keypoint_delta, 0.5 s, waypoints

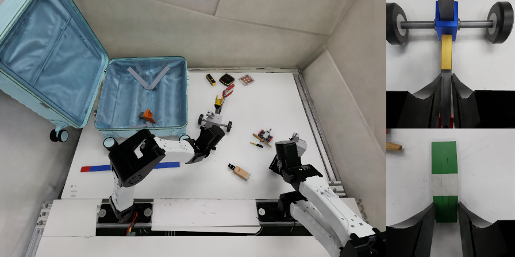R 360 831 301, 30 77 56, 87 2 -50, 32. L 73 822 440, 27 54 79, 95 1 -33, 14. Camera 850, -1 86 51, 100 1 0

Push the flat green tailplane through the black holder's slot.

R499449501530500485473498517 L500500500487500505513500495
